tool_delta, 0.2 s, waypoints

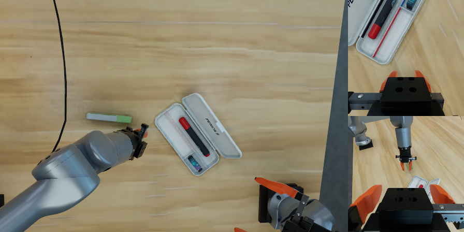R 186 440 -218, -71 65 27, 39 4 92, 91. L -8 672 -140, 34 94 -8, -41 7 -91, 30. Camera 734, 11 99 -12, 99 -11 0

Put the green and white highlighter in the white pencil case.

R500500500 L441497479509496480505
